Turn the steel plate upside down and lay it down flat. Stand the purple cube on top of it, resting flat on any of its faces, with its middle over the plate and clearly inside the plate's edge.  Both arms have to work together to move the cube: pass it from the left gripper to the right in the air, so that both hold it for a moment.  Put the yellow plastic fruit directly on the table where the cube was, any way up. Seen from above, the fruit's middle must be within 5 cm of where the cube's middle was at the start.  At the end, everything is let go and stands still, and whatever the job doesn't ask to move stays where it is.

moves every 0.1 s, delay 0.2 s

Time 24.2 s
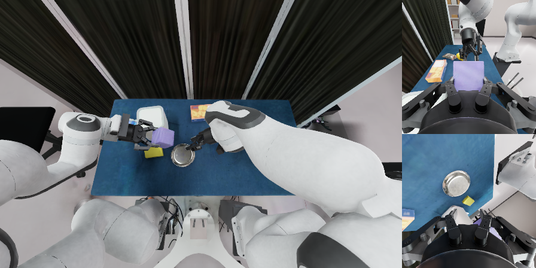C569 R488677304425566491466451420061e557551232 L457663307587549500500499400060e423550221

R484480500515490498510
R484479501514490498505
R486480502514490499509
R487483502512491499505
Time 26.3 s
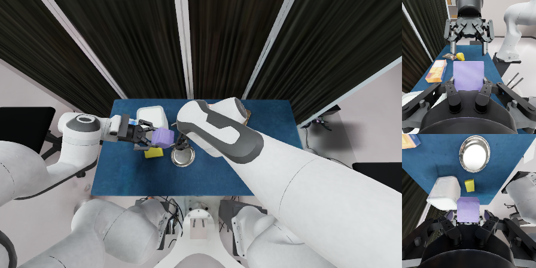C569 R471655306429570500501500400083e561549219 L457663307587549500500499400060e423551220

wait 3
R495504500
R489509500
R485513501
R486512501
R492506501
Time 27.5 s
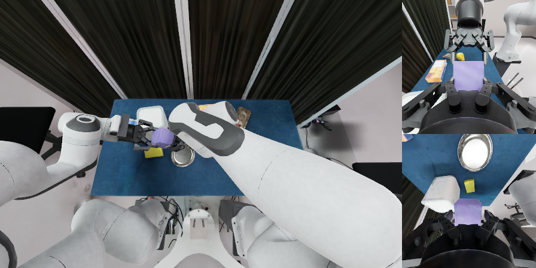C569 R466661306429571499501500400083e556550224 L457663307587549500500499400060e423551220

R497502500
R496501500
R495503500
R496503501
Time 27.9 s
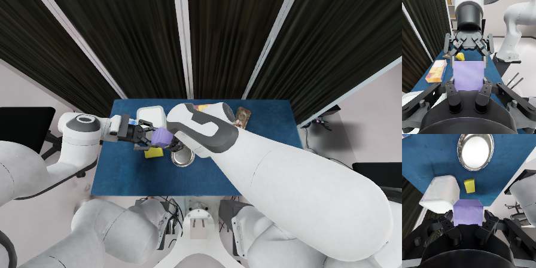C569 R464663306429571499501500400083e555550226 L457663307587549500500499400060e423551220

R498501501500500501462
R499499500500500501462
R500498500500500501466
R501498500500500500475
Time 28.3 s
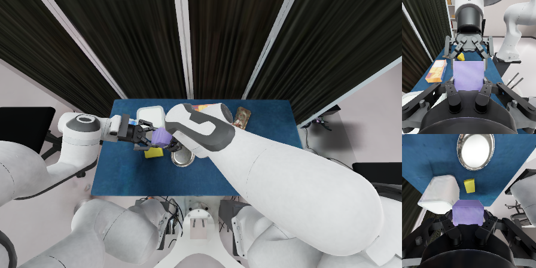C569 R463664306429571499501500400074e554550227 L457663307587549500500499400060e423551220

R501498500500500500484
R501498499500500500485
R501499499500500500485
R501499499500500500485
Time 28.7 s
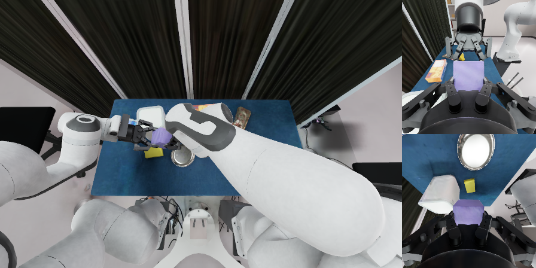C569 R463663306429571499501500400060e554550227 L456663307587549500500499400060e423551220

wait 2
L500500501500500500525
L499500501500500500525
L498500501500500500524
L497500500500500500516
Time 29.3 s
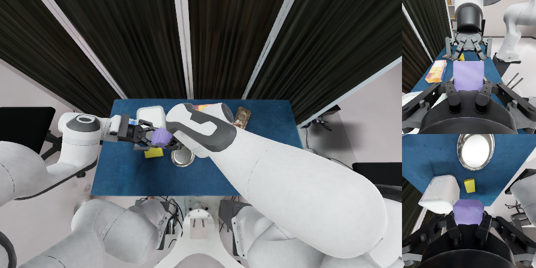C569 R463663306429571499501500400060e554550227 L457662307587548500500499400065e423551220

R509500501 L490495499500500500507
R518500501 L482491499
R525507498500500495490 L473485499
R526513496500500489490 L471483499
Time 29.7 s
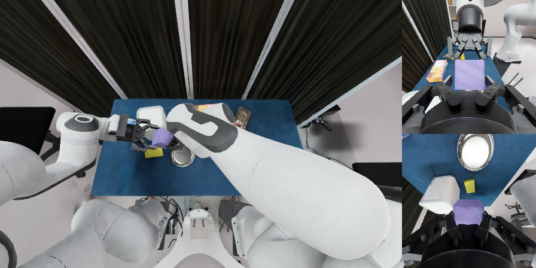C569 R465663306429571500500500400060e555550226 L454661307587548501501499400085e422551220

R516519493500500484490 L475486498
R508519493500500483490 L480489498
R504520494500500482490 L487493498
R506522496500500482490 L489494499
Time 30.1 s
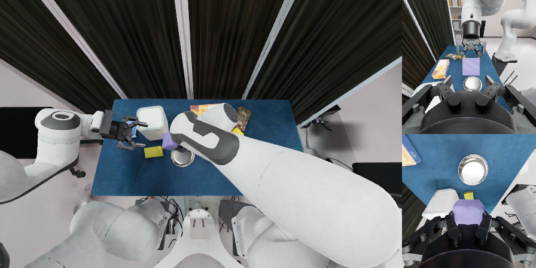C569 R474669304442581499501500400060e556550224 L444655307588548501501499400085e422551218

R507522496500500482490 L494497499
R507521496500501482490 L497500498
R506522496501501482490 L500501498
R504523498501500483490 L499501498
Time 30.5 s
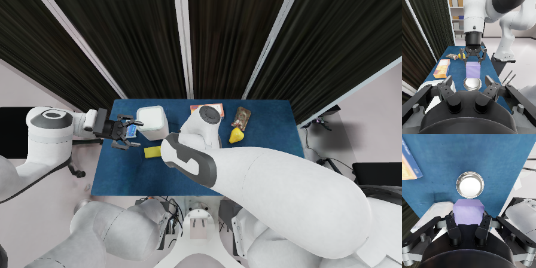C569 R477678301465594499501499400060e553550227 L440653307588548501501499400085e421551217

R502515500500500489490
R500512502500501492490
R500510502500501493490
R500514501500500493490
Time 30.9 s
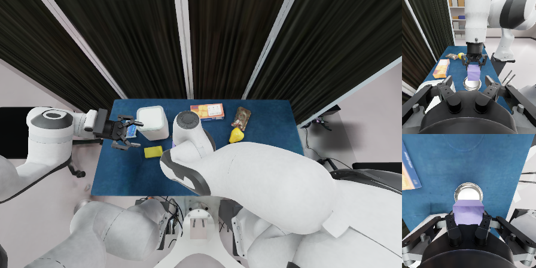C569 R479685300484599500501500400060e549552232 L440653307587548500501499400085e421551217

R499513501500500495490
R500508502500500496490
R499504501500500497490
R498505501500500497490
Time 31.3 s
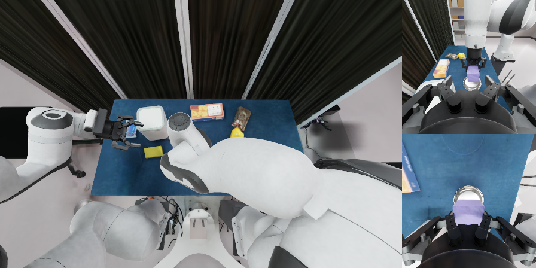C569 R480690299494600500501500400060e546554236 L440654307587549500501499400085e421551217

R499507501500500497490
R499509501500500496490
R499507501500500497490
R499504501
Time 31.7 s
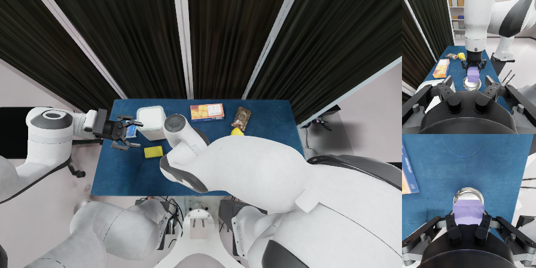C569 R479692299497600500501500400060e545554237 L440654307587549500501499400085e421551217

hold
hold
hold
hold
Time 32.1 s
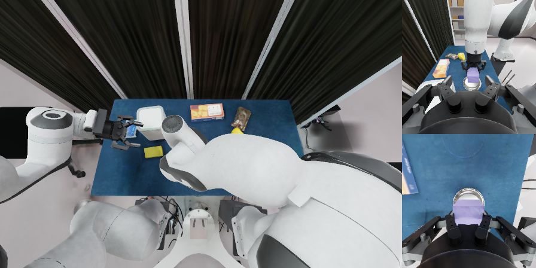C569 R479694300500600500501500400060e543555239 L440654307587549500501499400085e421551217

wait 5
R501508500
R502515500
R502514500
R501510500
R501506500
R501509499
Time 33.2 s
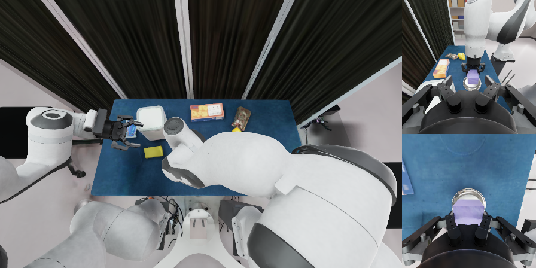C569 R480699300499600500501500400060e541557242 L440654307587549500501499400085e421551217

R501508500
R501505500
R500504500
R500505500
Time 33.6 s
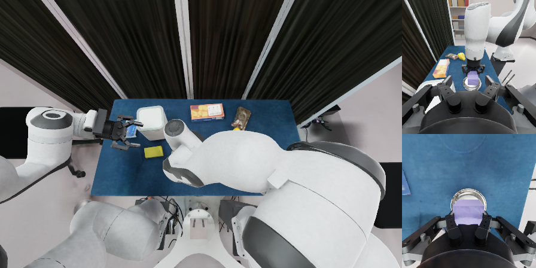C569 R480701299499600500501500400060e540558243 L440654307587549500501499400085e421551217

R500505500
R501501501500500500525
R501499501500500500525
R500498500500500500524
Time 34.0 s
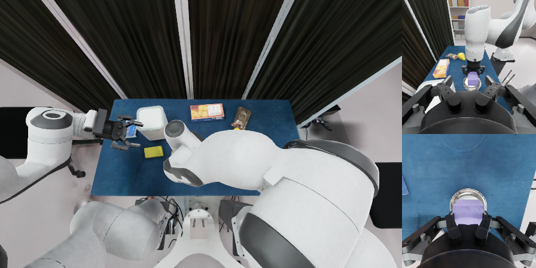C569 R480703299499600500501500400060e539559244 L440654307587549500501499400085e421551217

R501498500500500500516
R501497500500500500508
R501497499
hold
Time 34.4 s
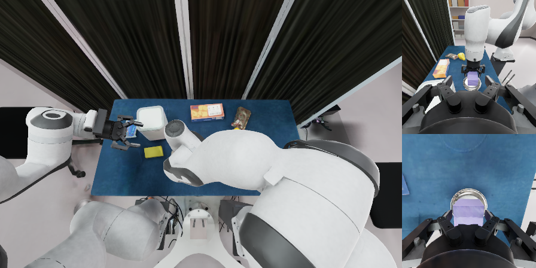C569 R480703300499600500501500400085e539559244 L440654307587549500501499400085e421551217

hold
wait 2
R500489500
R500479500
R501467499
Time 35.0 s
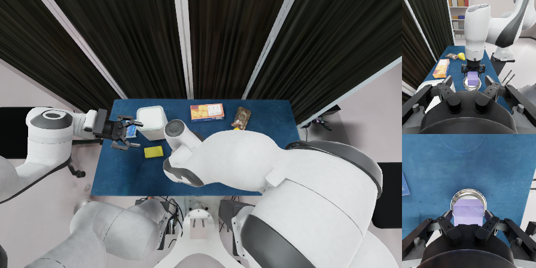C569 R480702300499600500501500400085e541557242 L440654307587549500501499400085e421551217

R502464498
R503466499
R510469499
R517471498500501500500
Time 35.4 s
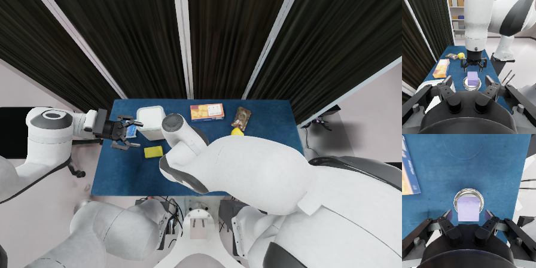C569 R480689299499600500501500400085e546554235 L440654307587549500501499400085e421551217

R522471497
R514483498
R518492498499501500500
R527498498499502499500
